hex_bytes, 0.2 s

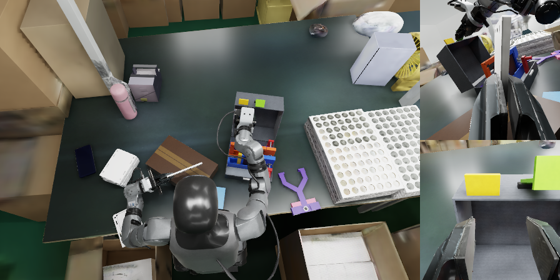R 129 872 590, 15 32 94, 99 0 -16, 45. L -176 953 354, 93 -25 29, 36 34 -87, 6. Camera 1120, -2 88 47, 100 2 0

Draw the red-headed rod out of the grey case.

7AA8697AC7FB82280E72F800800800800800800FFF
